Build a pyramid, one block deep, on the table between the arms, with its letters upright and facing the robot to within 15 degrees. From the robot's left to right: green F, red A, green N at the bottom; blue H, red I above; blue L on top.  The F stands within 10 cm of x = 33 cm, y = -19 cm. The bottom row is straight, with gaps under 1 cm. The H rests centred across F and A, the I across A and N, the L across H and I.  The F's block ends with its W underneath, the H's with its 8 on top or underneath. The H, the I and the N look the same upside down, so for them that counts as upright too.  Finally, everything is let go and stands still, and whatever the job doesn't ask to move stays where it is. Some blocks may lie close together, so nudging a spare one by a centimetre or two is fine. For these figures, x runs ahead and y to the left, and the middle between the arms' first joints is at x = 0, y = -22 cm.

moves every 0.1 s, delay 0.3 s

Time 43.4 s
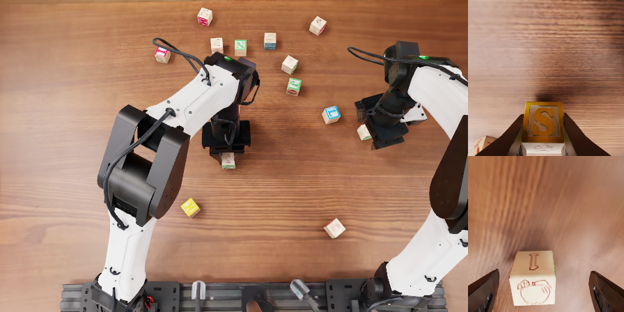C572 R575693326500600494527495404073 L493694307505593464600496502029

R497500510496498532500 L493505495498500503490
R493520509497497526500 L493506495499500503490
R490526506500496517500 L493506496499500503490
R491525507502497511500 L493505495498500503490
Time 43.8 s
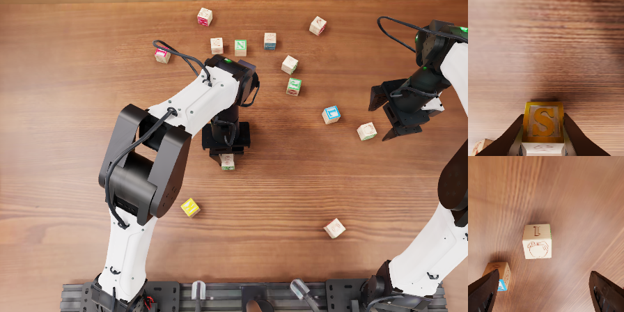C572 R577682327478597489525494403073 L493695306504593464600497503029

R494521506503498506500 L493505495498500503490
R495522499500499505500 L493505495499500503490
R496517497498499504500 L493505496499500503490
R497511497498499503500 L493505495498500503490
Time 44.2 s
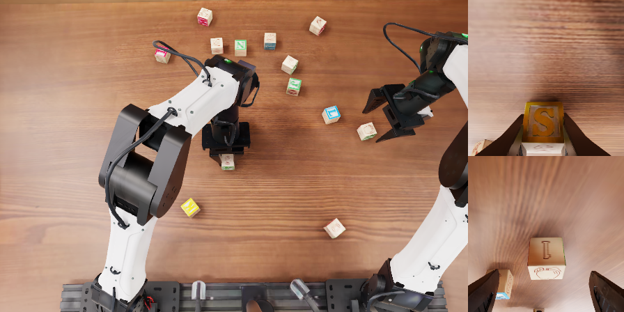C572 R576690329464592487528497404073 L493695306504593464600497503029

R498506498499499503500 L493504495498500503490
R498504499 L493504496499500503490
R498504499 L493505496499500503490
R498504499 L493504496499500503490
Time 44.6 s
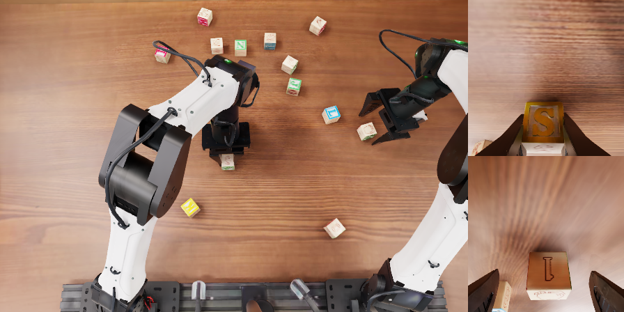C572 R575694329462592486528497404073 L493695306504593464600497503029

R498505499 L493504495498500503490
R498505499 L493504495498500503490
R498505498 L493504496499500503490
R498504498 L493505496499500503490
R498504498 L493504496499500503490
R498504499 L493504495498500503490
R498504499 L493504495498500503490
R498504499 L493504496499500503490
R498504499 L493505496499500503490
R498504499 L493504496499500503490
R498504499 L493504495498500503490
R499504499 L493504495498500503490
R499504499 L493504496499500503490
R499504499 L493504496499500503490
R499504499 L493504496499500503490
R499504499 L493504496499500503490
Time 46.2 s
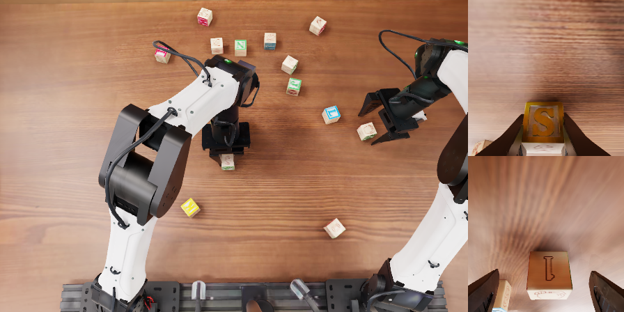C572 R575694329462591487528498404073 L493695306504593464600497503029

R500504499 L493504495498500503490
R499504499 L493504495498500503490
R500503499 L493504496499500503490
R500502499 L493504496499500503490
R500502500 L493504496499500503490
R500502499500500501460 L493504496499500503536
R500502499500500501460 L493504495499500503536
R500502499500500501460 L493504495498500503527
